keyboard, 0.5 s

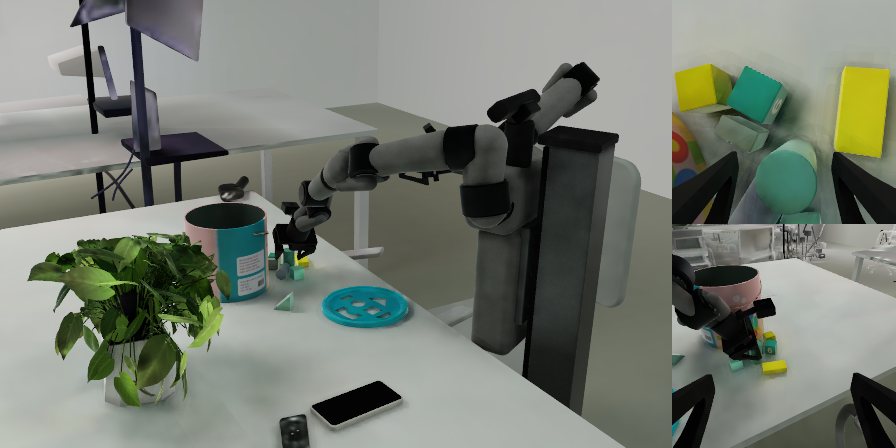R 173 591 2040, -99 15 -4, -4 1 100, 88. L -127 802 1955, -30 85 43, 93 16 33, 58. Camera 845, 0 34 94, 100 0 0

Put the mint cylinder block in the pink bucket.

L> f1 s1 x35
